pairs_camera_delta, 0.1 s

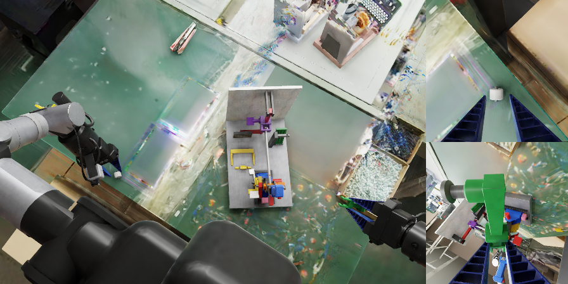R 371 167 914, -51 -36 78, -27 93 25, 25. L -324 101 1120, 33 63 71, -92 39 8, 39. Camera 1130, 0 -28 -96

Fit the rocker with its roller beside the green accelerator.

R: grip=-25 | L: position x=+2 y=+2 z=+3 rotation rx=+0.2 ry=+0.0 rz=-0.1 grip=+1
